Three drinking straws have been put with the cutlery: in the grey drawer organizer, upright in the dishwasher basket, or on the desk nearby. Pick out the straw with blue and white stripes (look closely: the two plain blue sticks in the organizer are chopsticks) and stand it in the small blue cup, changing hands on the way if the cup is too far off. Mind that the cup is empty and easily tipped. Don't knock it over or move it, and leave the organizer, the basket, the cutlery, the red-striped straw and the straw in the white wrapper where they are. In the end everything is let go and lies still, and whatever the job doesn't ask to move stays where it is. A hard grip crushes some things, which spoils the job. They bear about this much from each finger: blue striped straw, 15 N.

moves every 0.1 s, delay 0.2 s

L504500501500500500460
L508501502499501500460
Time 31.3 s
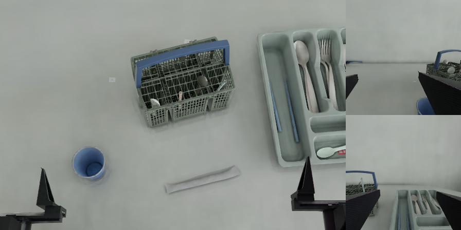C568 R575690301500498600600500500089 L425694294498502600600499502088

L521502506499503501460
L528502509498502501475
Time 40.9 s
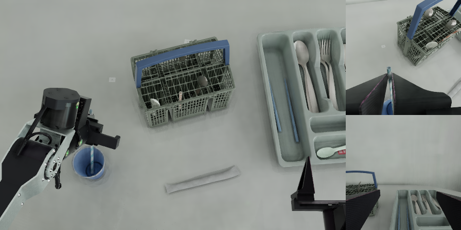C568 R575690301500498600600500500089 L457701324519579559595501469004

L500503500
hold
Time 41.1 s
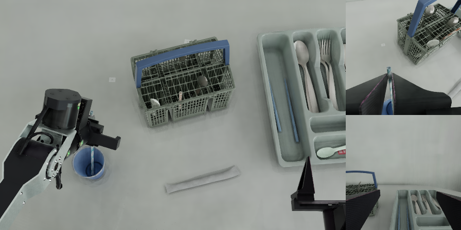C568 R575690301500498600600500500089 L456702324518579558595501469004

hold
L500501500500500500528
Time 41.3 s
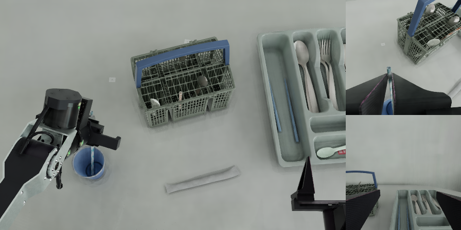C568 R575690301500498600600500500089 L456702324518579558595501469004

L500501500500500500528
L500501500500500500517
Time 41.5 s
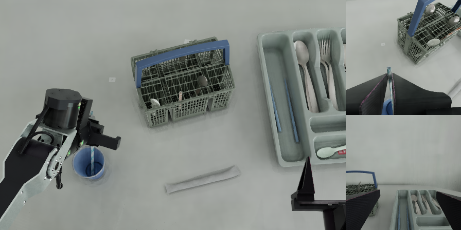C568 R575690301500498600600500500089 L457702324518579558595501469014

hold
hold
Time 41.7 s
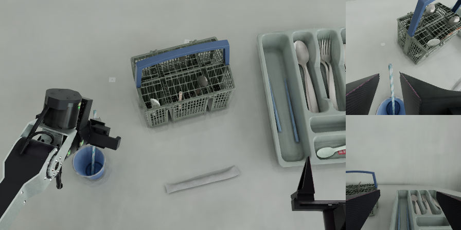C568 R575690301500498600600500500089 L457702324518579558595501469031

hold
hold
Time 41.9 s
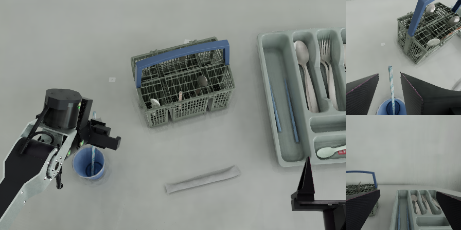C568 R575690301500498600600500500089 L456703324518579558595501469031

L499495497
L498489494
L495475486
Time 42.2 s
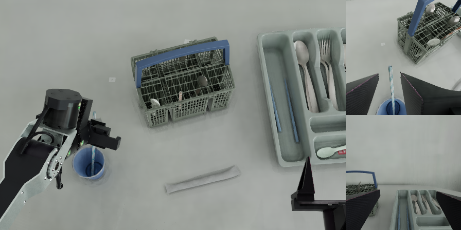C568 R575690301500498600600500500089 L456703324518579558595501469031

L493460481
L492451479503500498500
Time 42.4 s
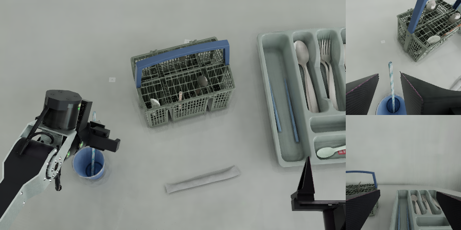C568 R575690301500498600600500500089 L456701321517581555595501469031

L492451479503500498500
L494463484
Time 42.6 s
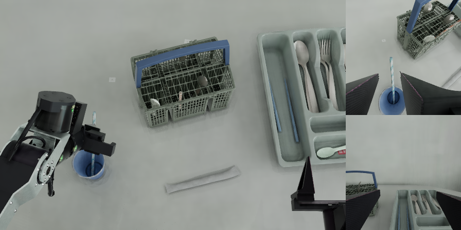C568 R575690301500498600600500500089 L455696318517581555595501469031

L497473489
L499486494
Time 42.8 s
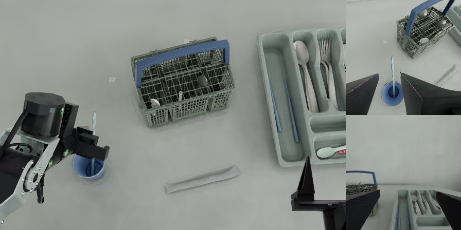C568 R575690301500498600600500500089 L453686313518580557595501469031

L500493498
L500496499
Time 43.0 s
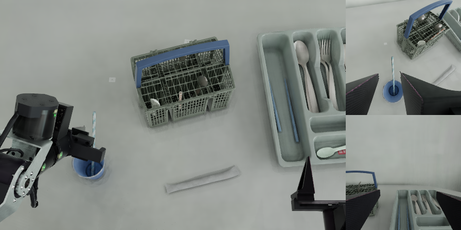C568 R575690301500498600600500500089 L453684312518580557595501469031

L500497499
L500498499
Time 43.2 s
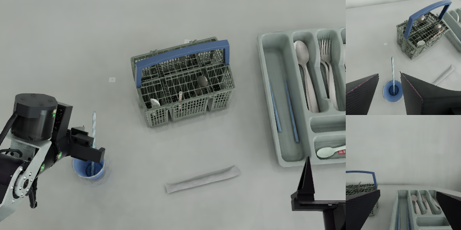C568 R575690301500498600600500500089 L453683312518580557595501469031

L500498499
L500498499
L500498499
hold
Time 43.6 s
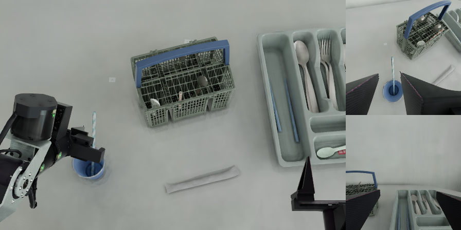C568 R575690301500498600600500500089 L453683312518580557595501469031

hold
hold
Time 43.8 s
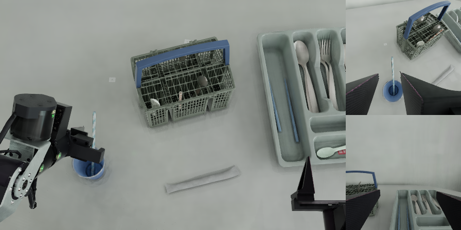C568 R575690301500498600600500500089 L453683312518580557595501469031

hold
hold
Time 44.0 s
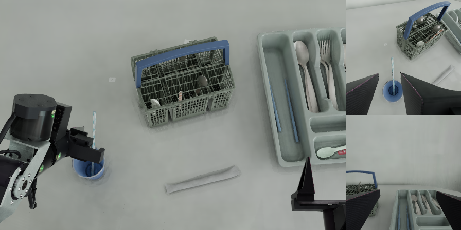C568 R575690301500498600600500500089 L453683312518580557595501469031

hold
hold
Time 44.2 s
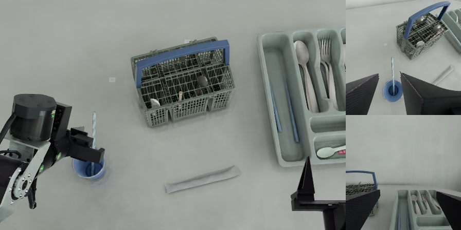C568 R575690301500498600600500500089 L453683312518580557595501469031

hold
hold
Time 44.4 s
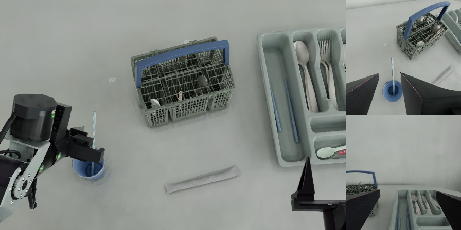C568 R575690301500498600600500500089 L453683312519580557595501469031

hold
hold
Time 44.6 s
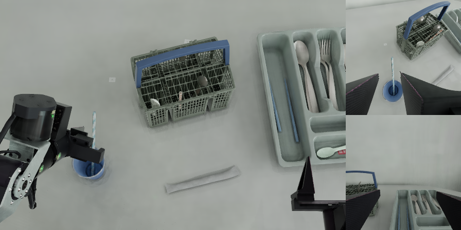C568 R575690301500498600600500500089 L453683312519580557595501469031

hold
hold
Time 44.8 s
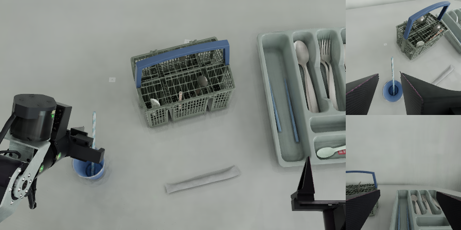C568 R575690301500498600600500500089 L453683312519580557595501469031

hold
hold
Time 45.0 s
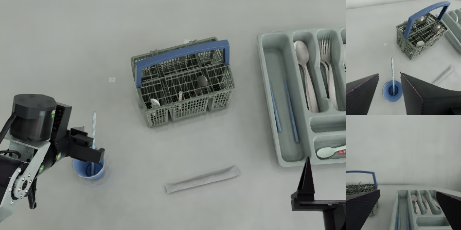C568 R575690301500498600600500500089 L453683312519580557595501469031

done
